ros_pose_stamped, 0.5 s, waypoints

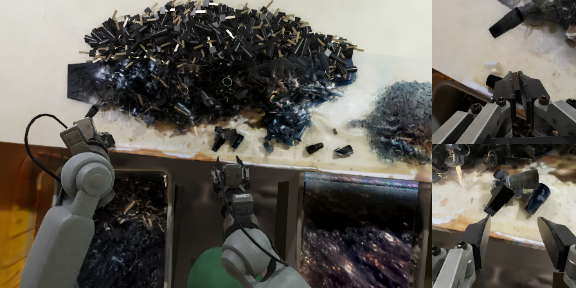R 773 -68 62, 68 13 -72, 17 -98 -1, 50. L 807 292 57, 38 28 -88, 50 -87 -7, 6. Camera 684 -36 947, 14 0 -99, 9 -100 1
right_pose: {position: {x: 0.7726, y: -0.0676, z: 0.0616}, orientation: {x: -0.925, y: -0.078, z: -0.370, w: 0.038}}
right_gripper: {position: 0.0500}
left_pose: {position: {x: 0.8068, y: 0.2915, z: 0.0573}, orientation: {x: -0.939, y: -0.242, z: -0.224, w: 0.093}}
left_gripper: {position: 0.0063}

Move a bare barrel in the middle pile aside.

right_pose: {position: {x: 0.7774, y: -0.0733, z: 0.0640}, orientation: {x: -0.925, y: -0.078, z: -0.371, w: 0.037}}
left_pose: {position: {x: 0.8073, y: 0.2905, z: 0.0650}, orientation: {x: -0.938, y: -0.244, z: -0.228, w: 0.090}}
left_gripper: {position: 0.0000}
